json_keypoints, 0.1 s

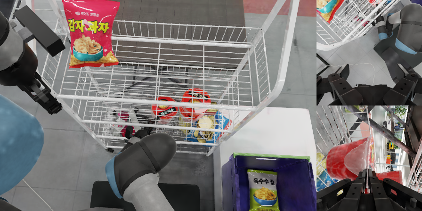R 505 41 -373, 83 -49 -28, 24 -14 96, 4. L 328 259 312, -2 3 -100, -66 -75 -1, 85. Camera 149 7 756, 36 3 -93, 7 -100 0
{"right": {"points": [406.1, 99.2, -339.5, 502.6, 42.4, -384.2, 508.4, 39.2, -361.5]}, "left": {"points": [330.3, 256.3, 432.0, 294.0, 220.0, 311.5, 363.0, 299.0, 312.6]}}

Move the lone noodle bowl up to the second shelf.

{"right": {"points": [388.3, 112.3, -329.0, 482.8, 50.4, -371.0, 487.3, 47.5, -351.7]}, "left": {"points": [330.3, 256.3, 431.9, 293.9, 220.0, 311.4, 362.9, 299.0, 312.5]}}
